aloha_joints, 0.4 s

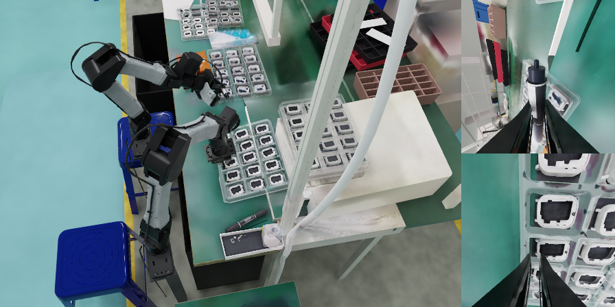R joints 43 110 75 -49 4 -46, 278 16 36, 13 2 -99, 99 -1 13, 15. L joints 18 71 26 9 11 90, 340 303 103, 82 5 -56, -55 -18 -82, 19. Camera 124 -696 1204, 13 53 -84, 97 -25 0
[0.309, 1.238, 0.462, 0.161, 0.199, 1.563, 0.19, 0.756, 1.918, 1.305, -0.849, 0.076, -0.811, 0.15]

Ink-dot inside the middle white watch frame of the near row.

[0.309, 1.238, 0.462, 0.161, 0.199, 1.563, 0.00, 0.756, 1.916, 1.304, -0.832, 0.079, -0.817, 0.15]
